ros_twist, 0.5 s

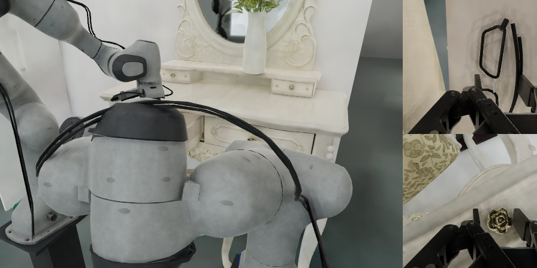R 182 194 661, 80 28 -53, -1 88 47, 45. L 310 160 650, -2 1 -100, 100 2 -2, 47. Camera -506 -416 1098, 83 38 -41, 41 -91 0

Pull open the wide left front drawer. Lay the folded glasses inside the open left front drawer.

right_twist: {linear: {x: 0.000, y: 0.000, z: 0.000}, angular: {x: 0.00, y: 0.00, z: 0.00}}
right_gripper: {position: 0.045}
left_twist: {linear: {x: 0.000, y: 0.001, z: -0.014}, angular: {x: -0.01, y: 0.00, z: 0.00}}
left_gripper: {position: 0.063}
